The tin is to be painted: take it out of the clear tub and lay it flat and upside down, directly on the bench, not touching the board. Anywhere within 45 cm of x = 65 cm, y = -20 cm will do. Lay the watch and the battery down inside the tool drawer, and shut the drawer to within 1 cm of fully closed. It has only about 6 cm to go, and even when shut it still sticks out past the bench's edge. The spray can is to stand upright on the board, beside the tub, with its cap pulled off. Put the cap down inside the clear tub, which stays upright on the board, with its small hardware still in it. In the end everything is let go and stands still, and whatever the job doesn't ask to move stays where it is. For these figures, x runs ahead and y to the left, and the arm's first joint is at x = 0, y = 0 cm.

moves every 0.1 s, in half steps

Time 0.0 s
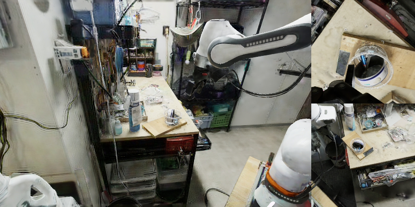C526 R548576427490597521431508428089e641506330

R495506506498508501471
R488510514497516500471
R477520530493530500474
R465526544491542502483
R455530557490550500493
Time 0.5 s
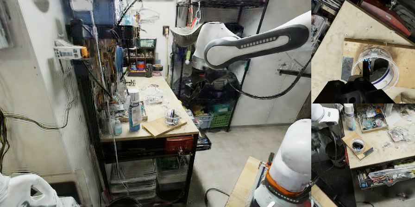C526 R547580429493598519422506438060e637505333

R447532563488554501500
R444532565488556501500
R442530566488558504500
R441530565488558504500
R443528564488558504500
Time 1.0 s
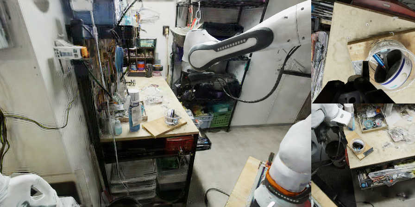C526 R540587439498599514405503468060e625502345

R443528561487556502500
R445528560485556504500
R445528557485558504500
R450526553484554502500
R459518539486542501500
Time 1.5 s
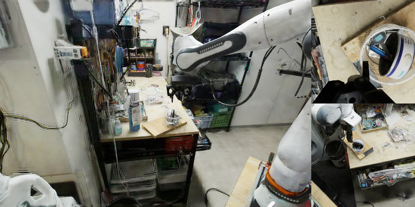C526 R532593449500600508400500500060e615503358

R464514532488536501500
R469508526488532501500
R473506521490530500500
R476502518490526500500
R479502516491522502500
